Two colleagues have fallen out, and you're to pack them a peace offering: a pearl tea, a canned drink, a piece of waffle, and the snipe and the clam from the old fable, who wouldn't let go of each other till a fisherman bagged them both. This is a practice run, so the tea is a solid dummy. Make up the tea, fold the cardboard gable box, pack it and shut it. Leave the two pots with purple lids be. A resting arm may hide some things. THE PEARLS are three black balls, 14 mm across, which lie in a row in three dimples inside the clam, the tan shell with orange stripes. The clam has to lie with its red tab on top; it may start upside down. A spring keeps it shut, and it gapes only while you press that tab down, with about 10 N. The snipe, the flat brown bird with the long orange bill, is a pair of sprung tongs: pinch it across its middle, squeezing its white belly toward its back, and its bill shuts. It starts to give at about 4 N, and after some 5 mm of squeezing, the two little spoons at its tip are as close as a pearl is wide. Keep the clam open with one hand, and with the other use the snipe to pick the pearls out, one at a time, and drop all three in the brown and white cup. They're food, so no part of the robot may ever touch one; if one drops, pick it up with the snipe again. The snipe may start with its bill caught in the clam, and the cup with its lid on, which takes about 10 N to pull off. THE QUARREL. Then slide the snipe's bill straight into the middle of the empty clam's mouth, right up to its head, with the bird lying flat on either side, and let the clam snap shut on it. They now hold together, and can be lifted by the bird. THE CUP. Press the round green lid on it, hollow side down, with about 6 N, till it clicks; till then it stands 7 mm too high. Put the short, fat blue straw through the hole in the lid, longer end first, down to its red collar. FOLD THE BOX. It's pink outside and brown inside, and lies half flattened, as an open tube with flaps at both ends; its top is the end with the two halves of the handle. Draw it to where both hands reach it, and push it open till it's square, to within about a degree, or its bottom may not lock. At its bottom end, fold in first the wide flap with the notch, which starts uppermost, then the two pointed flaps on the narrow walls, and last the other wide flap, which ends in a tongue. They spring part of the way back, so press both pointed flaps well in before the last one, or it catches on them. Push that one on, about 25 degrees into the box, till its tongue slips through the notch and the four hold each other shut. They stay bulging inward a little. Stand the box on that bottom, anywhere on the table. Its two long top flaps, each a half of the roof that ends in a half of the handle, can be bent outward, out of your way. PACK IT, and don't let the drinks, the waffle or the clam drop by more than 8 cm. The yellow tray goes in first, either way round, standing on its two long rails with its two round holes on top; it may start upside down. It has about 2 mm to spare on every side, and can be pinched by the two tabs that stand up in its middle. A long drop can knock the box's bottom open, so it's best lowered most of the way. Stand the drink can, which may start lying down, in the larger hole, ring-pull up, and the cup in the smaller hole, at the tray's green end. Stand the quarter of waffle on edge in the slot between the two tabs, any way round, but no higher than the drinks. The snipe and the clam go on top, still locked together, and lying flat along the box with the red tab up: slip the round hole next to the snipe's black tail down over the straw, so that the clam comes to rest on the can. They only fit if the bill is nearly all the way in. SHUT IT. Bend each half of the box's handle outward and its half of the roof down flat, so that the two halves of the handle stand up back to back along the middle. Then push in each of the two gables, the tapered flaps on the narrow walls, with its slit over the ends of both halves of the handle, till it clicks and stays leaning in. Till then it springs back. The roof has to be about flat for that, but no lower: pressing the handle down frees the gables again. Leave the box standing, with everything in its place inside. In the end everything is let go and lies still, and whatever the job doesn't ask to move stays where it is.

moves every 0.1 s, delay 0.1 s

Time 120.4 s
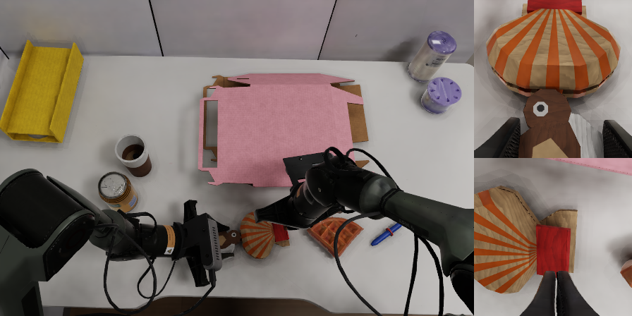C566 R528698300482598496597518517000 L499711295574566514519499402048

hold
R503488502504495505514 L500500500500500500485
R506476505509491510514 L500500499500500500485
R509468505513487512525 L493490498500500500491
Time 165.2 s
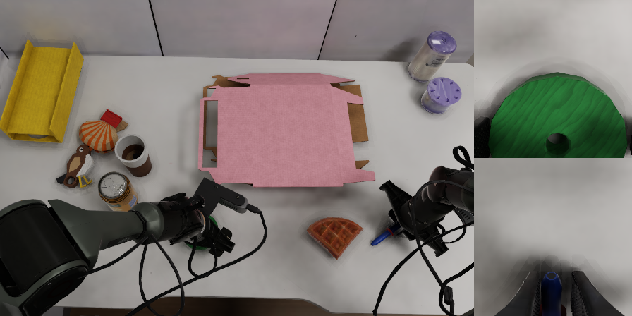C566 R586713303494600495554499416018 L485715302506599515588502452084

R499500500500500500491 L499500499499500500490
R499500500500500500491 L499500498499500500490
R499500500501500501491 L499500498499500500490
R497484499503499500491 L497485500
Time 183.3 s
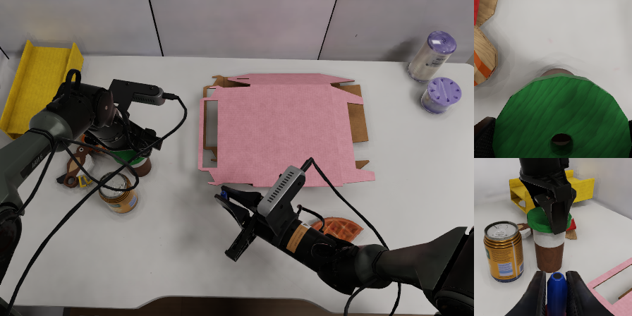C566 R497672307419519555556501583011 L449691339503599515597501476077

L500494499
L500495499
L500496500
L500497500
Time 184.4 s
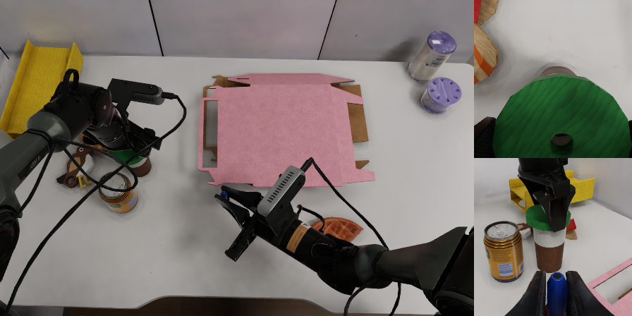C566 R497672307419519555556501583011 L449689338503599516597501476077

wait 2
L500500502
L501501502
L501501503
L501502503
L501502503
L501502503
L501501503
L501501503
L501502503
L500502502
L500502502
L500502502
L500502502
L500502502
L500503501
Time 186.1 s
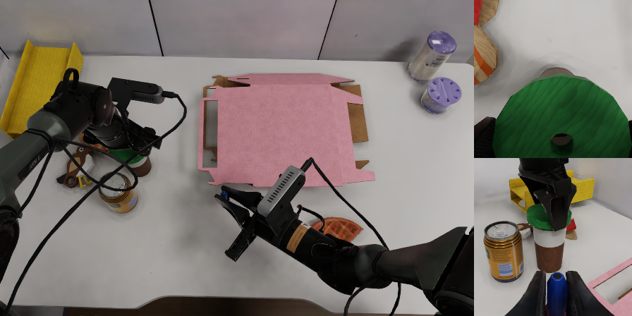C566 R497672307419519555556501583011 L450689339503599516597501476077

L500503501
hold
hold
hold
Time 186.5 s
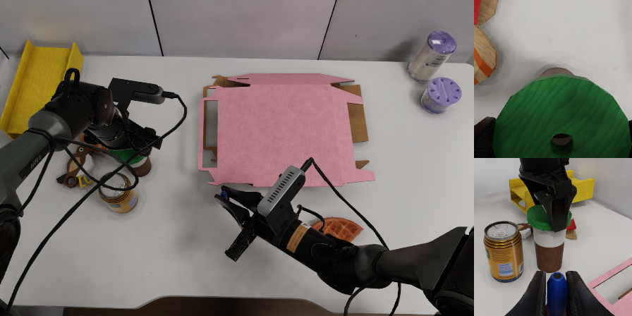C566 R497672307419519555556501583011 L450690339503599515597501476077

hold
L500501501
L500502501
L500503501
L500503500
L500504499
L500505499
L500506498
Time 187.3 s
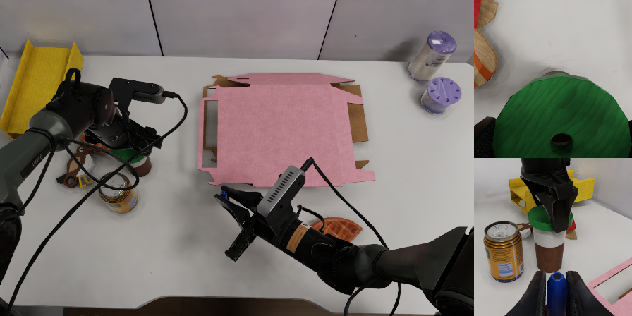C566 R497672307419519555556501583011 L450690339503599516597501476077

L499507497
L499506497
L499505496
L499504496
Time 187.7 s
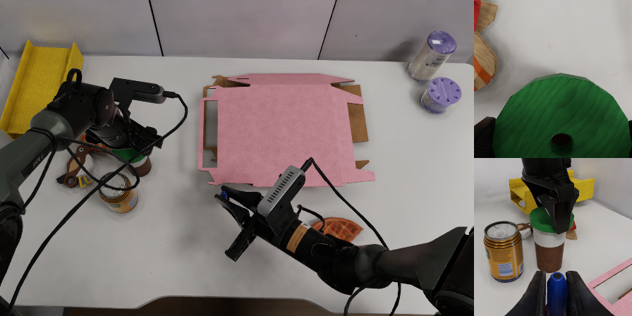C566 R497672307419519555556501583011 L450691340503599517597501476077

L499504496
L499504496
L499504496
L499504496
L499504496
L499504496
L499504497
L500504497
L499504496
L499504497
L499504497
L499504496
L499504497
L499504497
L500504496
L500504496
L499504497
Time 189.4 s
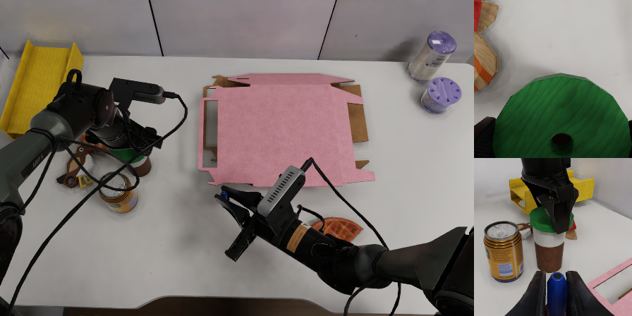C566 R497672307419519555556501583011 L450691340503598517597501476077

L499504496
L500504496
L500504497
L499504497
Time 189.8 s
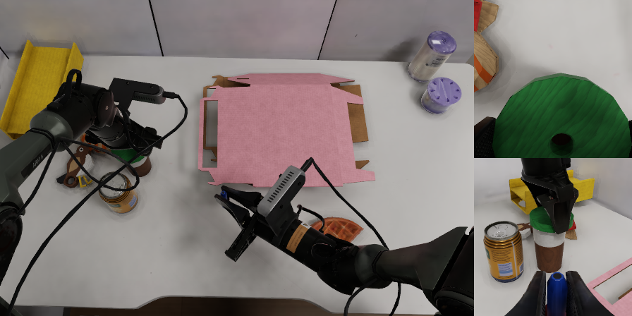C566 R497672307419519555556501583011 L450691340503598517597501476077

L500504496
L499504497
L499504497
L500504496
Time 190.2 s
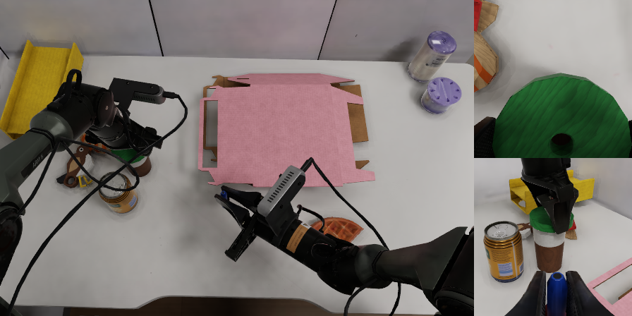C566 R497672307419519555556501583011 L450691340503598517597501476077

L500504496
L499504497
L499504497
L500504496
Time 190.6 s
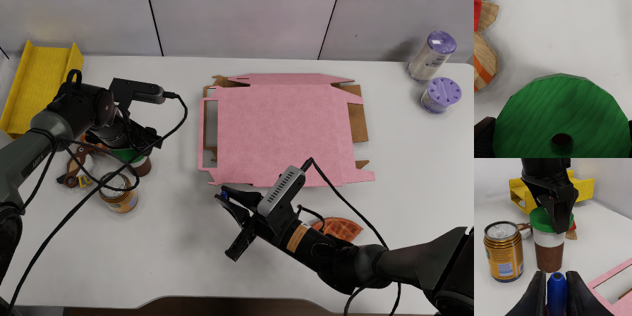C566 R497672307419519555556501583011 L450691340503598517597501476077

L500504497
L499504497
L499504496
L500504496
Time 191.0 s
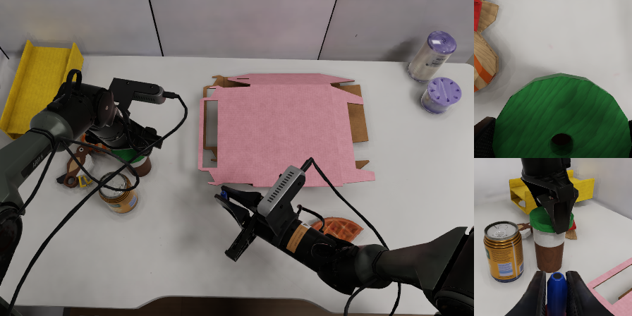C566 R497672307419519555556501583011 L450691340503598517597501476077

L499504497
L500504497
L500504496
L499504496
L499504496
L499504497
L500504497
L500503497
L500504496
L499504497
L499503497
L499504496
L499504496
L499504495
L499504495
L499504495
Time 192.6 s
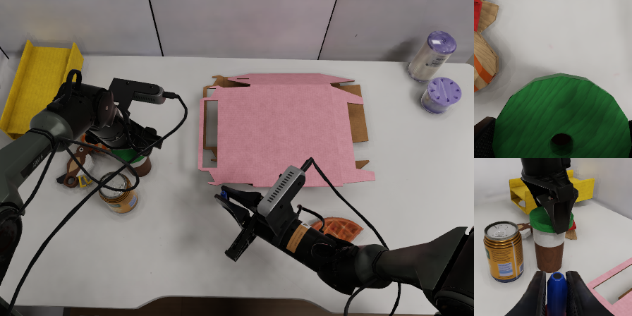C566 R497672307419519555556501583011 L450691340503598517597501476077

L499504494
L499504494
L499504494
L499504495
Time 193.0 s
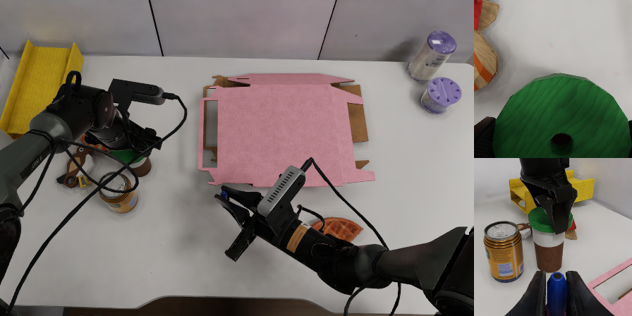C566 R497672307419519555556501583011 L449691339503598518597502476077

L499504495
L500503495
L499504495
L499504495
L500503495
L500503496
L500504495
L500504495
L500504496
L500503496
L500503496
L499504495
L500504495
L500503496
L500501496
L499499495
L499497496
L499495496
L499496496
L500497497
L500498498
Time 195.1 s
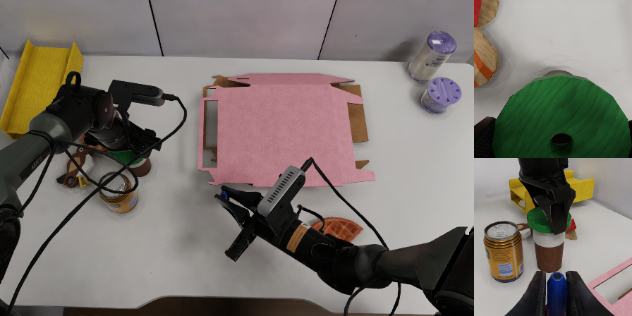C566 R497672307419519555556501583011 L449691339503599517597502476077

L500499498
L500499498
L500499498
L500499498
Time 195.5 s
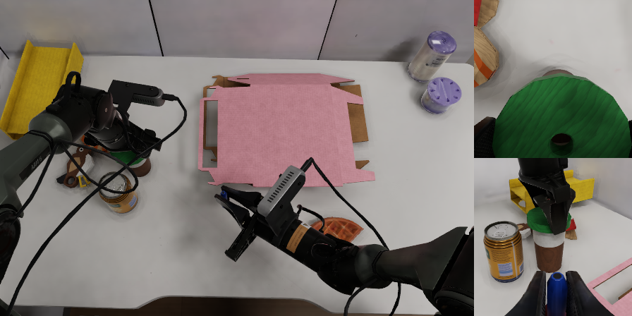C566 R497672307419519555556501583011 L449691339503599517597502476077

L500499498
L500499498
L500499498
L500499498
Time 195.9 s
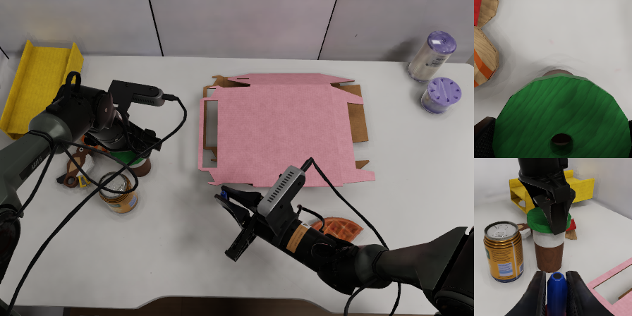C566 R497672307419519555556501583011 L449691339503599517597502476077

hold
hold
hold
hold
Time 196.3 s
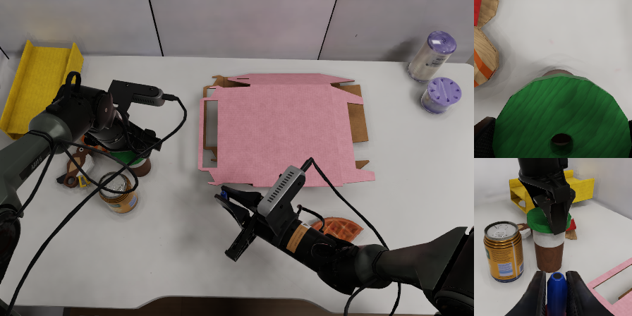C566 R497672307419519555556501583011 L449691339503599517597502476077

hold
hold
hold
hold
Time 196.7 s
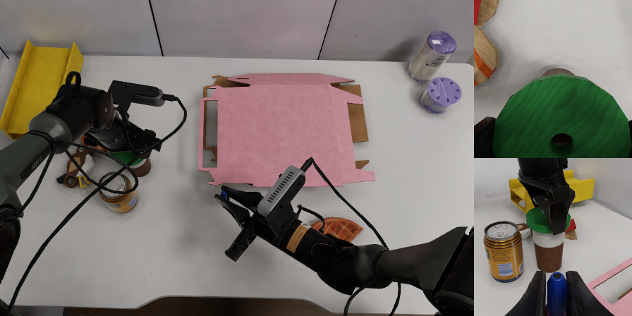C566 R497672307419519555556501583011 L449691338503599516597502476077

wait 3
L500500501
L500502501
L500503501
L500504501
L500505501
L500506501
L500506501
L499505501
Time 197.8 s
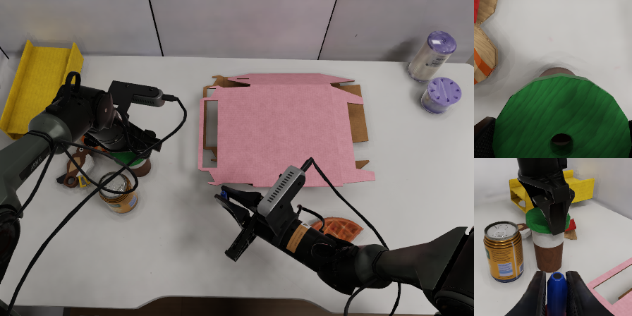C566 R497672307419519555556501583011 L449691338503599516597501476077

L499505500
L499505500
L499505500
L499505500
L499505500
L499505500
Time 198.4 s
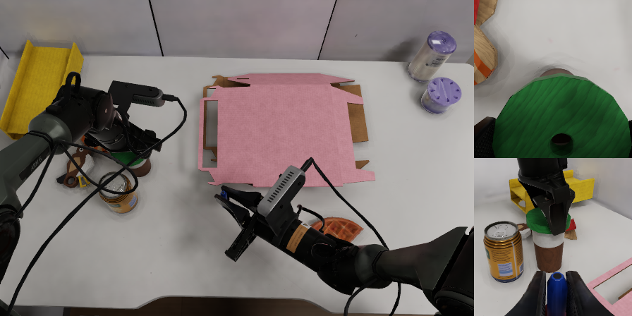C566 R497672307419519555556501583011 L449691338503599517597501476077

L499504500
L499504499
L499504499
L499504499
L500504499
L500504499
L499503499
L499503499
L499503499
L500504499
L499508499
L499512498
L499516497
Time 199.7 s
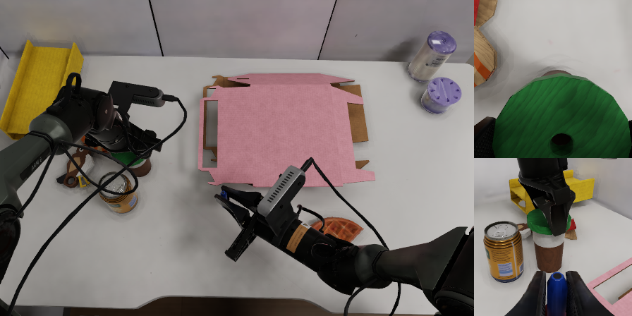C566 R497672307419519555556501583011 L449691339503598517597501476077

L499518496
L499515497
L499513495497500501490
L499513495497500501490
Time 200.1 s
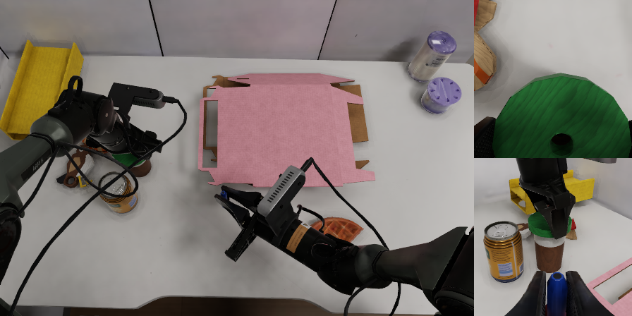C566 R497672307419519555556501583011 L450693339503598519597501476077

L498513495497500501490
L499513495497500501490
L499507496497500501490
L499500498497500501490
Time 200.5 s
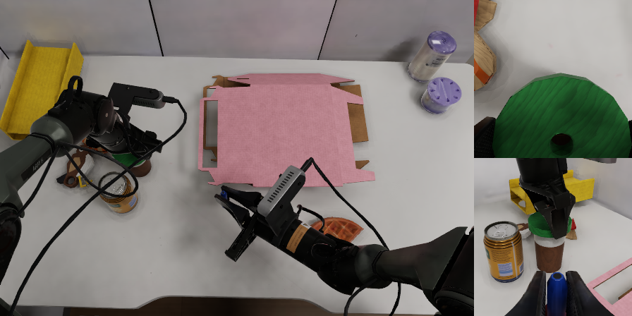C566 R497672307419519555556501583011 L450693339503598519597501476077

L499501498497500501490
L499501498
hold
hold
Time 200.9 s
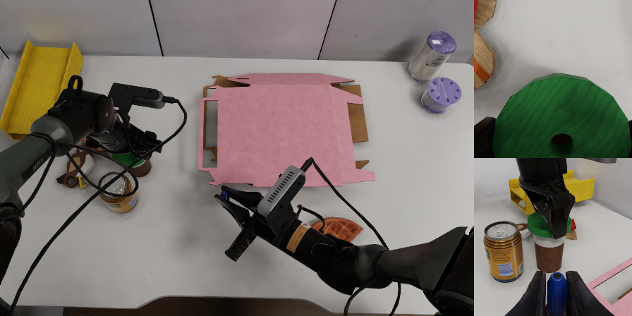C566 R497672307419519555556501583011 L449693339503598518597501476077

hold
hold
hold
hold
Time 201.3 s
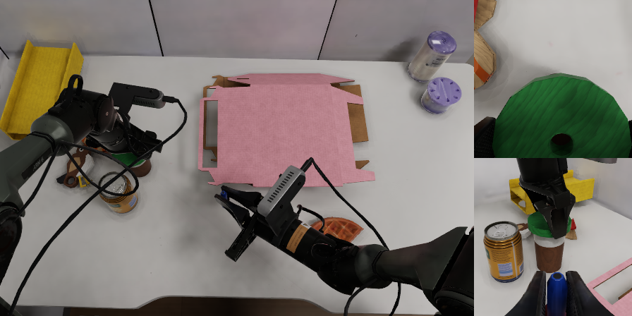C566 R497672307419519555556501583011 L449693339503598518597501476077

L500502499
hold
hold
hold
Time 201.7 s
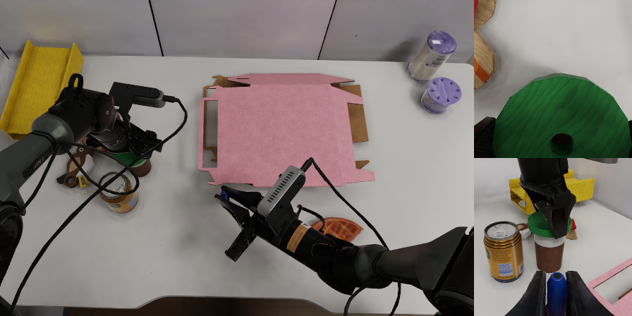C566 R497672307419519555556501583011 L450693339503598517597501476077

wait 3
R487499509 L500501499499500500520
R475498517 L500501499499500500520
R469500521 L500499500500500500514
R467505521 L499479501504501499500
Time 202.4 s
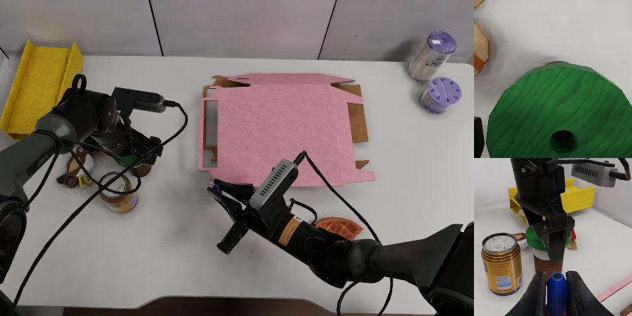C566 R492670311418516555556501583011 L449695336502599512597501476094

R466507522 L497464500505501498500
R468507521 L495456498505501497500
R468507521 L488458492506504494500
R468507520 L481463487507506490500
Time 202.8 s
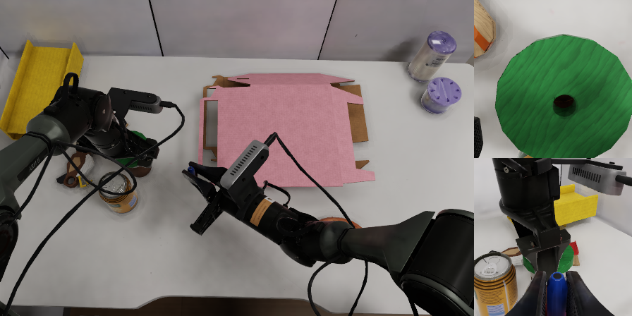C566 R483669317418516555556501583011 L448691333501600509597501476096

R466506520 L476468482507507488500
R477507513 L484476488506506491500
R476507514499500499490 L486477486509507490500
R471507517 L485476481512508489500
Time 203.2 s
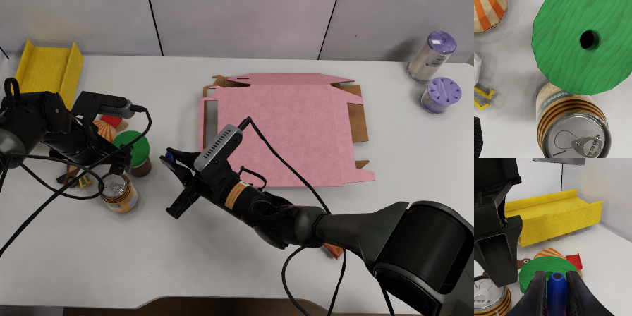C566 R472669324418516555556501583011 L440684326513599508595490470096

R468505519 L483476479514508488500
R478506512 L484474479518508488500
R490507505 L487474480521508489500
R497508501 L491477487519507492500
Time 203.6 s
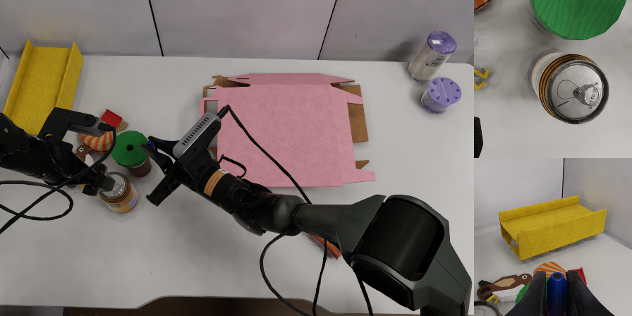C566 R464669329418516555556502583011 L435680317527595515591480462096

R499508500 L494478491521506494500
R499507500 L494478493522504496500
R499507500 L494480494521503497500
R499507500 L495480497522503499500
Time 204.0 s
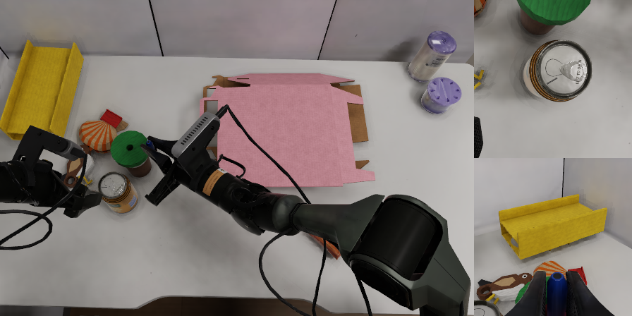C566 R464669329418516555556502583011 L433676311537589528586478454096

R499507500 L495481499521502501500
R499506500 L495482500520501502500
R499503500 L495484501517500502500
L494484501518500503500
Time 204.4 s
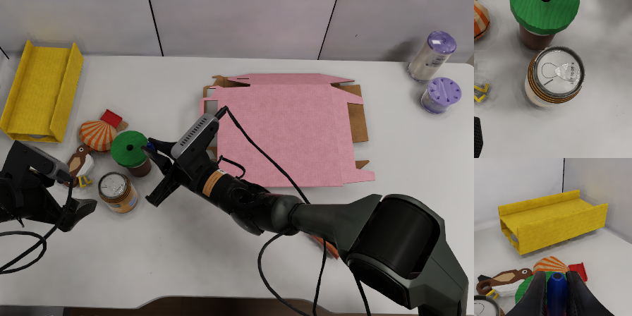C566 R464671329418518555556501583011 L432673308540582541584484449096

L494484501519500504500
L494484501520500505500
L494485503517499505500
L495487504513499505500
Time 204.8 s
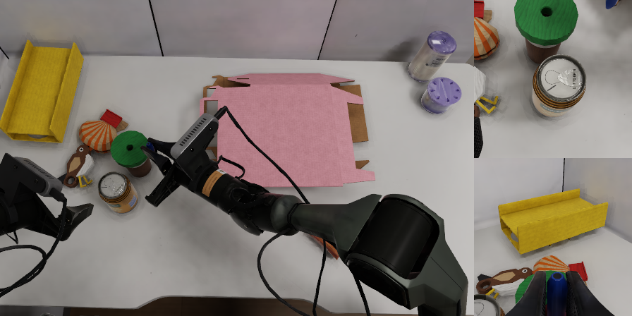C566 R463671329418518555556501583011 L431671307540575552584492446096

L496489505509499504500
L496490505507498503500
L496491504506498503500
L496491504505498503500
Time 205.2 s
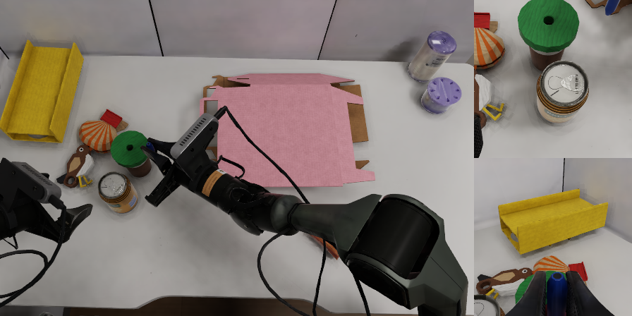C566 R463671329418518555556501583011 L431670307540573555584495446096

L496491504505499504500
L496491505505499503500
L496491505505499504500
L495491504505499504500
L495491505505498504500
L495491505505498504500
L495492505505498504500
L495492505505498504500
L495492505505498504500
L495492505505498504500
R491500506 L495491505505498504500
R481499511 L495491505505498504500
R475499515 L495493504504498503500
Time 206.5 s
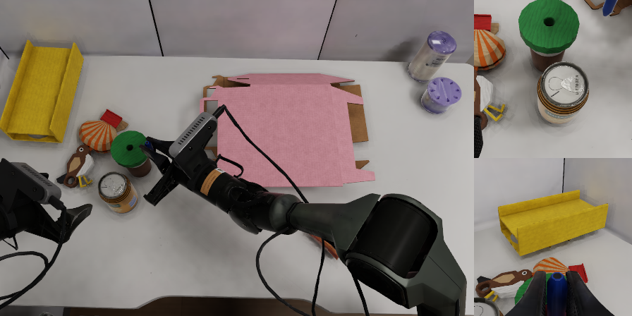C566 R463671330418517555556501583011 L431670307540573556584496446096

R476501514 L495494504504498503500
R482502511500501499490 L495494504504498503500
R486503509 L495494504504499503500
R488502507 L495494504504499503500
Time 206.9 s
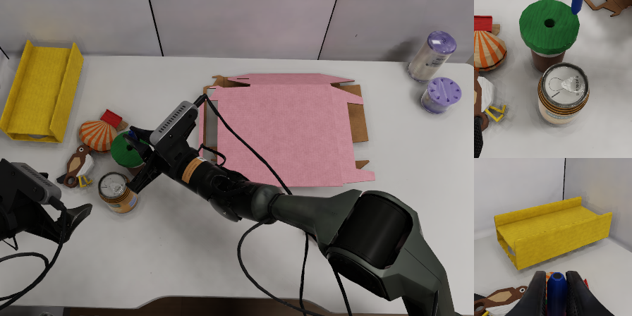C566 R454670335419517556557501582011 L431670307539573556584496446096

R489502506 L495495504504499502500
R490501505 L496495504504498502500
R491501505 L496494504503498502500
R494501504 L497495504503499502500
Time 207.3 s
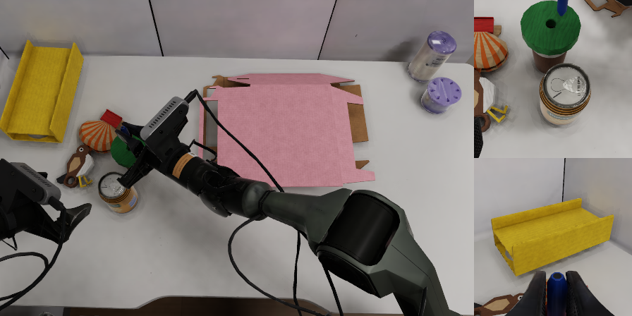C566 R451670337419517556557501582011 L431670307539572557584497446096

R496504503 L496495504503499502500
R497507502 L496495504503498502500
R497508502 L496495504503498502500
R498505502 L496495504503498502500
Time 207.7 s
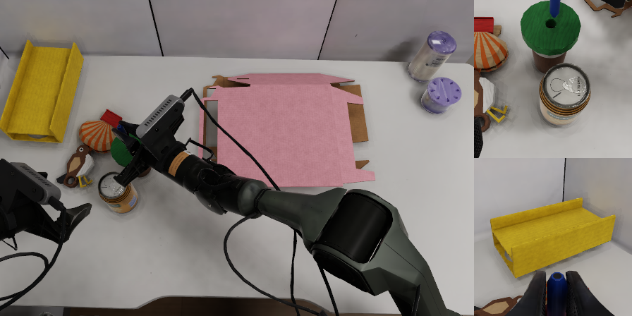C566 R449671338419518556557501582011 L431670307539572557584497446096

R499502501 L496495504503498502500
L496495504503498502500
L496495504503499502500
L497496503
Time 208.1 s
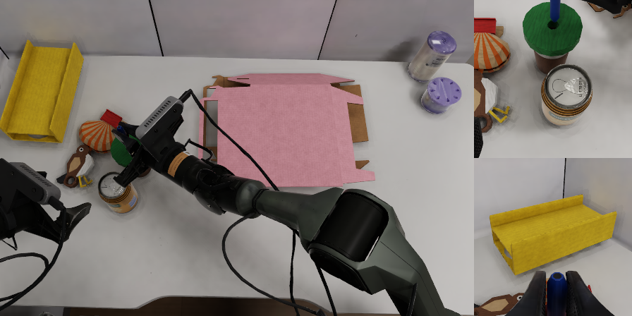C566 R449673338419518556557501582011 L430669307538572558584498446096

L498497502
L498498502
L498498502
L498498502
L498498501
L498498501
L498498501
L498498501
L498498501
L499498501
L499498501
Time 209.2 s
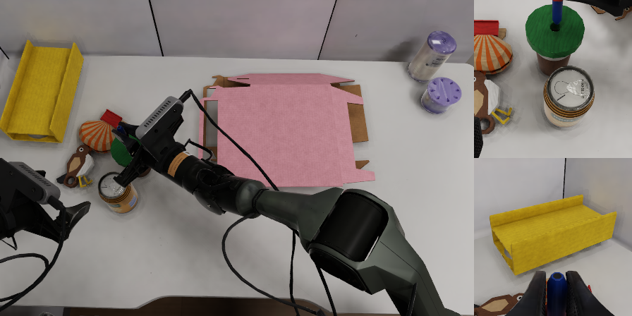C566 R449673338419518556557501582011 L430669308538572558585499447096

L499498501
L499498501
L499498501
L499498501
L499498501
R499501500 L499498501
R498502501 L499499501
R498505500 L499499501
R499507500
R500508500
R500509500 L499499501
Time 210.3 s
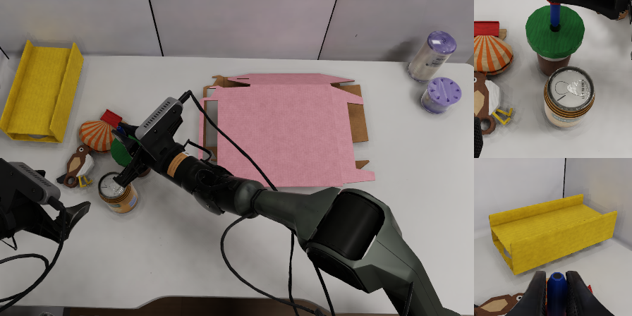C566 R448674339419518556557501582011 L430669308538572559584499446096

R500509500
R500510500
R500507500
R500504500
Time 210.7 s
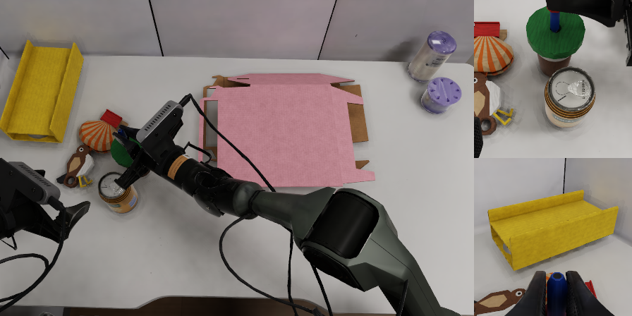C566 R448677339419518556557501582011 L430669308538572559584500446096

hold
hold
hold
R501507500
R500513500
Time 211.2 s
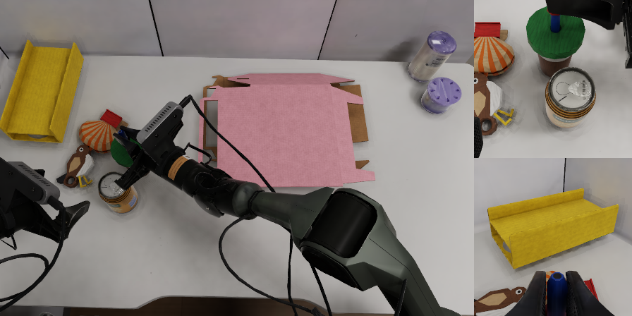C566 R448677339419518556557501582011 L430668308538572559584500446096

R500514500
R501514500
R501512500
R501510500
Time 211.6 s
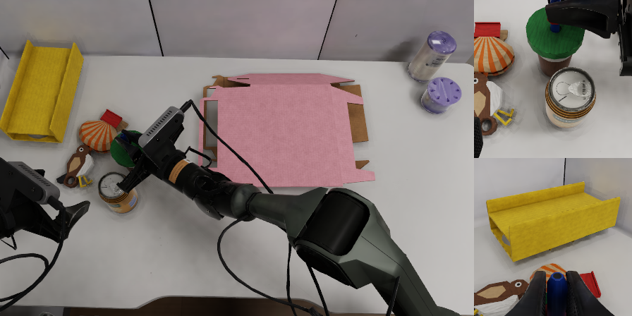C566 R448681339419518556557501582011 L430668308538572559584500446096

R501511500
R501509500
R501509500
R500509500
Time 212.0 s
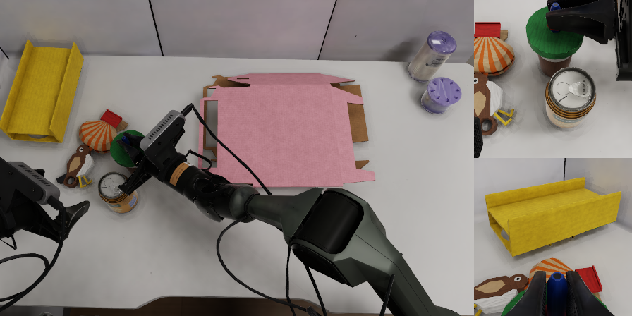C566 R448684339419518556557501582011 L430668308538572559584500446096

R500507500
R500504500
hold
hold
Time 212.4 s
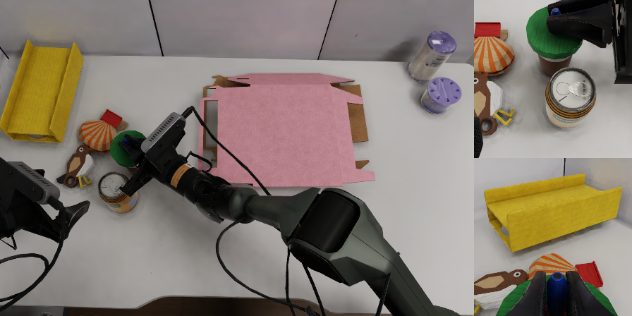C566 R448686339419518556557501582011 L430668308538572559584500447096

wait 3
R501501500500500499522
R501501500500500499522
R514499494500501499517
R527497487
R533494484500501498500
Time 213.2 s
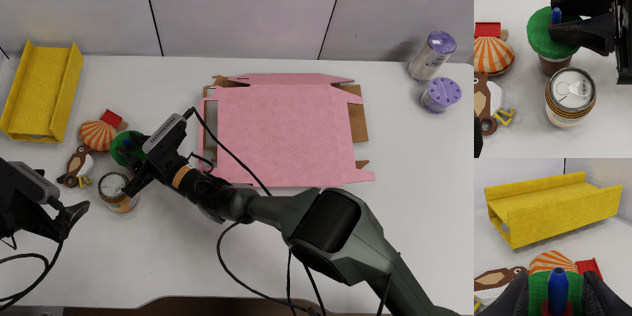C566 R450687337419519556557501582031 L430668308538572559584500447096

R534487498501504497500
R535483513502506495500
R537482524502509494500
R529489520501507495500
